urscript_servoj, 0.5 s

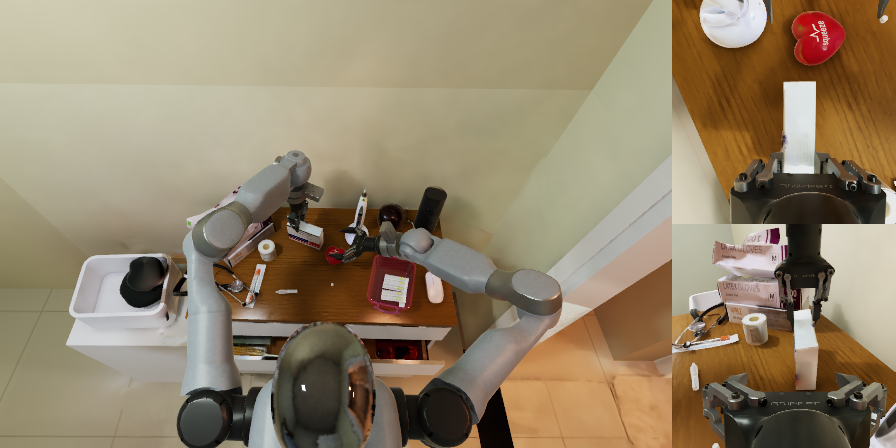R joints -155 -43 95 91 80 -2 -24, 560 -13 101, 31 83 -46, 93 -37 -4, 102. L joints 142 80 -76 -48 -41 6 75, 637 109 80, 0 0 -100, -92 38 0, 35. Camera -94 -10 1179, 56 -1 -83, 1 -100 1
servoj([-2.7028, -0.7564, 1.6505, 1.5930, 1.3958, -0.0400, -0.4246]) # right
rq_move(0) # right
servoj([2.4731, 1.3971, -1.3345, -0.8344, -0.7132, 0.0970, 1.3029]) # left
rq_move(168) # left

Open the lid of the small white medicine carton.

servoj([-2.6457, -0.9305, 1.4879, 1.4701, 1.4969, 0.0822, -0.3673]) # right
rq_move(199) # left
